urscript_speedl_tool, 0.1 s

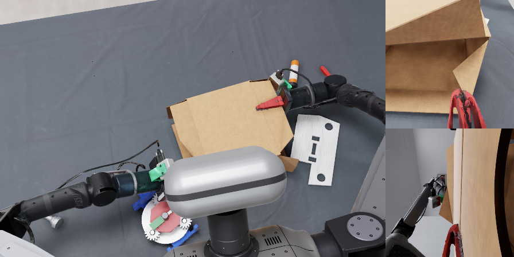R 190 1147 511, -97 0 -26, 0 100 0, 3. L -25 1169 326, 87 40 28, 30 0 -95, 0. Camera 1287, 0 93 37, 100 0 0

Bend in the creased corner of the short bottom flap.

speedl(in_tool([0.000, 0.000, 0.000, 0.00, 0.00, 0.00]), a=5) # right
rq_move(255) # right
speedl(in_tool([0.105, 0.048, -0.086, -0.01, 0.02, 0.03]), a=5) # left
rq_move(255) # left
